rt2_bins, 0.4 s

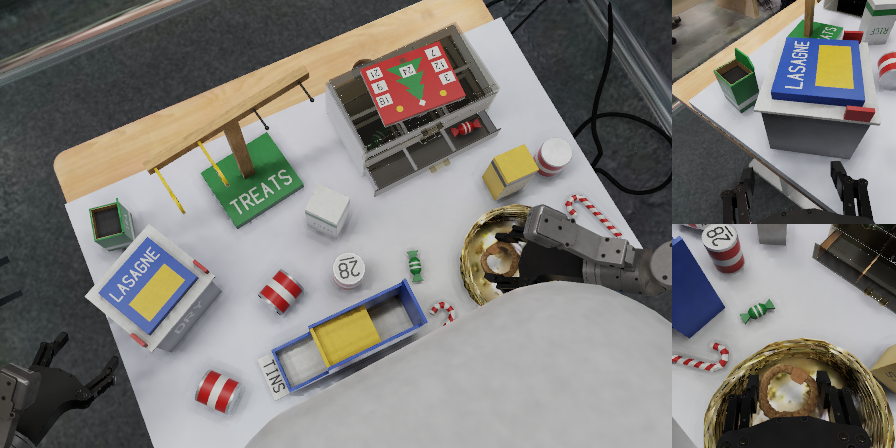R 208 -274 73, 51 51 -69, 71 -70 1, 55. L 340 306 87, 56 -66 -50, -77 -64 -1, 72. Camera 123 31 1012, 24 -12 -96, -44 -90 0

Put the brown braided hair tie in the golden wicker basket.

0 128 128 106 128 128 128 205 128 128 128 128 128 128 0
